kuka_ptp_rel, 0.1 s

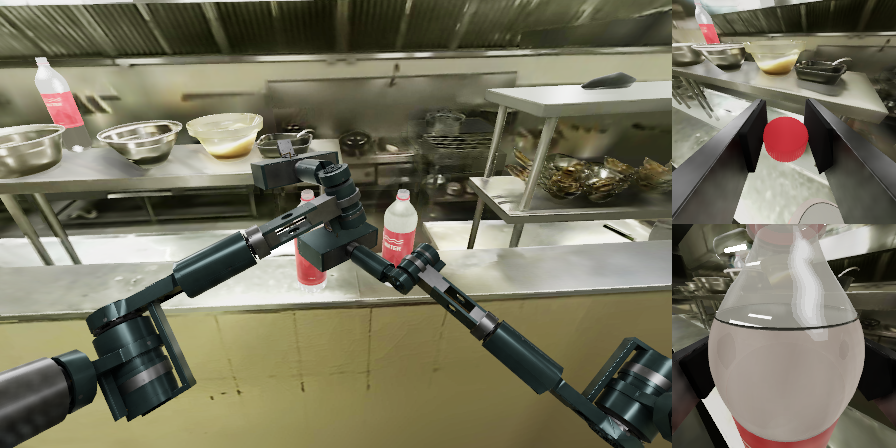R joints -42 87 44 -74 16 19 19, 745 63 209, 78 62 -2, 62 -78 -2, 78. L joints -152 -114 147 -54 34 95 -76, 780 126 334, 85 45 -27, 47 -89 0, 29. Torso joints 343. Base. Head 0 31. Camera 98 0 592, 86 0 -52, -1 -100 -1

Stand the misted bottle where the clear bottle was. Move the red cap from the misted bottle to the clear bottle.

R: PTP_REL {A1 6.32, A2 1.47, A3 -7.10, A4 8.33, A5 7.17, A6 -5.49, A7 0.32}
R: GRIP(62.7)
L: GRIP(18.0)
